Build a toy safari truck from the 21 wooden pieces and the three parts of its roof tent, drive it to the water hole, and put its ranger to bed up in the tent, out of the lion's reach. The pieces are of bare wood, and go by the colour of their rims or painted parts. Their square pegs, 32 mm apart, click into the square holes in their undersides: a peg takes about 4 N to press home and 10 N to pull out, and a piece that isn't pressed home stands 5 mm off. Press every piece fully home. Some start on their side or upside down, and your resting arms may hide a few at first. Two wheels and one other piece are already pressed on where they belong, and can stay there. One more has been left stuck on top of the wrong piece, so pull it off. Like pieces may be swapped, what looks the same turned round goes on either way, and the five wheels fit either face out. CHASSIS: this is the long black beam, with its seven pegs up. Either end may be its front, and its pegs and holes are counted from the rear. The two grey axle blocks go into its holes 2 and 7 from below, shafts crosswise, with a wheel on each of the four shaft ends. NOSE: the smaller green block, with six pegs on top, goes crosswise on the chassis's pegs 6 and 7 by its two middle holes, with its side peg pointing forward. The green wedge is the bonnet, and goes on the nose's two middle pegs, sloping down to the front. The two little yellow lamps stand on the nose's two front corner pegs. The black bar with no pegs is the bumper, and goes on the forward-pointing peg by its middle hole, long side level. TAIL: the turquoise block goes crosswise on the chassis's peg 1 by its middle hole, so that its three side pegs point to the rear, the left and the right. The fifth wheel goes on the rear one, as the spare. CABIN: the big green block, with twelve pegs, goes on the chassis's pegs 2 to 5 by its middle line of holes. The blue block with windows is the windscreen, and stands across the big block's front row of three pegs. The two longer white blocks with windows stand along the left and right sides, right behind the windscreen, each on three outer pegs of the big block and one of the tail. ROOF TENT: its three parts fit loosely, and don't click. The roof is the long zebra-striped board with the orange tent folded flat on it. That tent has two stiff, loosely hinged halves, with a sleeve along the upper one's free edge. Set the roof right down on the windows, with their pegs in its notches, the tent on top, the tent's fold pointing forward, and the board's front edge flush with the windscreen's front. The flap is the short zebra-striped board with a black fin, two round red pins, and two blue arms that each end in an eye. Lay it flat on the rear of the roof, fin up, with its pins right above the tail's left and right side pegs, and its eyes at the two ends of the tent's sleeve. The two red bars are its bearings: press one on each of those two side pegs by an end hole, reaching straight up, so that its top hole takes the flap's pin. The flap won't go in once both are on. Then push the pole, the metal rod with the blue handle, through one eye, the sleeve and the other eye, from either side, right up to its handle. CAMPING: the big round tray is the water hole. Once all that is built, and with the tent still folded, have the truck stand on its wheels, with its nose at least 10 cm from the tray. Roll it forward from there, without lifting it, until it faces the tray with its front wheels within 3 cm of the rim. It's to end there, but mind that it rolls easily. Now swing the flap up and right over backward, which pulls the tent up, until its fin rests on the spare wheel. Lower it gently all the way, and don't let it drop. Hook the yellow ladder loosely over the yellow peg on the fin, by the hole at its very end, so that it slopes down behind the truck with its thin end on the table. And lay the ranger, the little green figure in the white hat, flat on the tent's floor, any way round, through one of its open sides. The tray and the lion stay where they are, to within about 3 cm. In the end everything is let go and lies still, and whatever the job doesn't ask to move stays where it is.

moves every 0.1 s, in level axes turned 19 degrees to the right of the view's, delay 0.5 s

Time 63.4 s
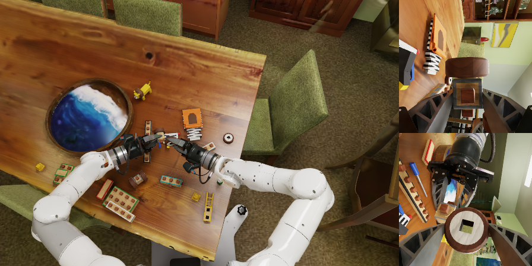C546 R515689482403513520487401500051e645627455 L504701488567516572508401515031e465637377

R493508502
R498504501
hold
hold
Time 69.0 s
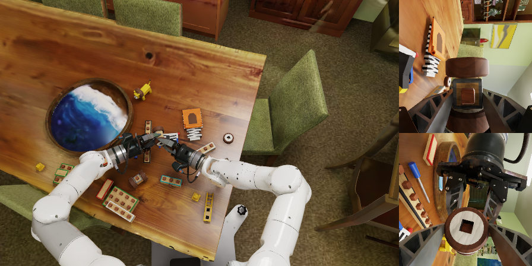C546 R503699482403511521489401501051e633636456 L503701488567516573508401514031e465636377

R501502497 L498500501
R501502497 L498500501
R501501498 L499500501
R500500500500500500490 L499500500
R500500500500500500514
R500500499500500500507
hold
R500502498 L502497501
R500502498 L502498501
R500502497 L502498500
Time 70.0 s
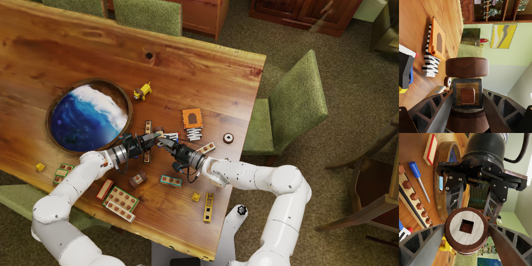C546 R503699482403511521489401501057e633636456 L502701488566516573509401514031e465636377

R500502497 L501498500
R508501496
R516499495
R531498495498500495500 L502501496502501506490
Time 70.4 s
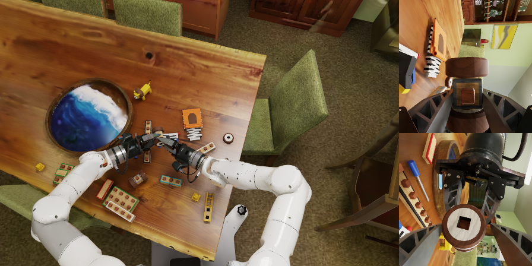C546 R503699483403511521489401500058e634636456 L502701488566516573508401514031e465636377

R542497493497499491500 L503503491505503512490
R556496496494497483500 L506506481510507524490
R564497498491496477500 L508508475513509534490
R566492504491497476500 L510506472515513538490
R566494503491497476500 L512507470515516540490
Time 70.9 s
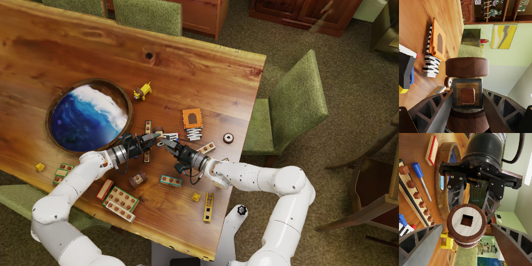C546 R512699481403516521484401502058e643629454 L502701487566518573515402511031e464634374

R567494505491496477500 L511507471515519540490
R567495507491496477500e518470479 L511505471514521539490
R564495510493498480500e510474484 L510505473514524538490
R560495511494498482500 L511505473513526537490
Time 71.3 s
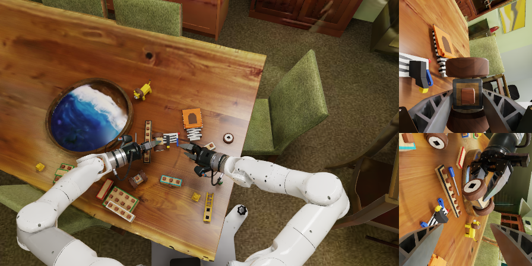C546 R535699481412545513456411512058e658615449 L504704479563535569556418490031e461628367

R544498507496499487500 L510506474512528535490
R527498507498500493500 L510506474511530534490
R513500501498500497500 L508506474509532533490
R505500502 L510505474508534532490
